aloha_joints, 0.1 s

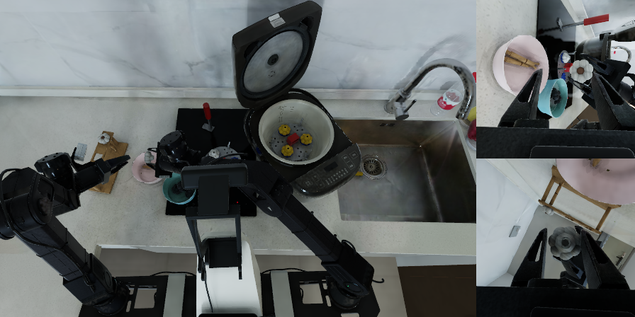R joints 59 142 -117 -7 -2 131, 358 230 345, 38 79 -49, -88 15 -45, 38. L joints 24 97 -26 -46 -67 -35, 345 308 351, 60 -71 -37, 0 -47 88, 56. Camera 20 -43 1116, 39 0 -92, -3 -100 -1
[0.418, 1.685, -0.447, -0.801, -1.166, -0.607, 0.55, 1.027, 2.472, -2.039, -0.120, -0.038, 2.295, 0.38]

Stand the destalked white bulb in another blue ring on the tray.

[0.445, 1.631, -0.588, -0.510, -1.089, -0.390, 0.54, 1.020, 2.435, -2.047, 0.024, -0.074, 2.163, 0.00]
